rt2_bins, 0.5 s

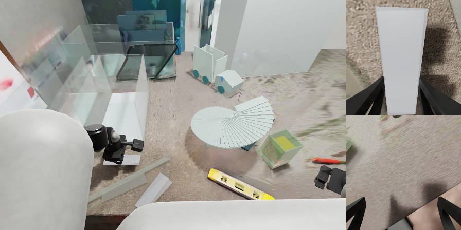R 270 -439 98, 35 -23 -91, -54 -84 0, 89. L 434 284 24, 0 0 -100, -100 2 0, 42. Base. Camera 65 58 650, 70 1 -71, -1 -100 -2

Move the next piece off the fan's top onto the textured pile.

0 128 128 128 128 128 128 2 129 128 128 128 126 128 98 128 128 128
